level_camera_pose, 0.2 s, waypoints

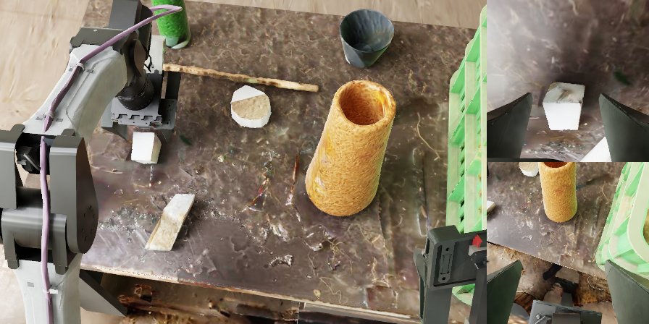R 189 500 152, -13 50 85, 99 0 16, 87. L -192 836 465, 2 98 21, 100 0 -8, 70. Camera 868, -3 90 44, 100 3 0
R547625288487550585599500516087 L452709366502598521600500492070

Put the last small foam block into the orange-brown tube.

L451712364501599517600500492071
